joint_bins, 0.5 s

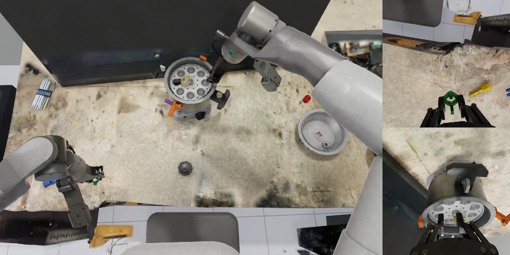R joints 116 19 -122 -65 -102 -47 -49, 545 -58 178, 14 30 -94, -92 39 -1, 21. L joints -126 79 133 -129 5 -28 -80, 278 281 63, 0 0 -100, -24 97 0, 22. Camera 146 0 849, 34 0 -94, 0 -100 0

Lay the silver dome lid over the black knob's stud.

136 164 121 90 182 103 200 74 128 128 128 128 128 128 128 0
